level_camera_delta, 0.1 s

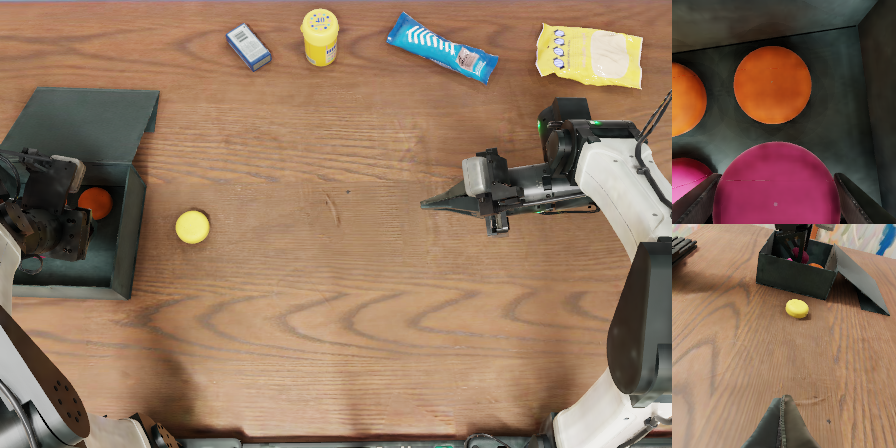R 123 731 281, -95 30 -4, -10 -18 98, 0. L -365 837 289, 6 91 41, 98 1 -18, 49. Camera 906, 1 94 33, 100 -1 0

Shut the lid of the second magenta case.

R500500500 L506545494498500498489
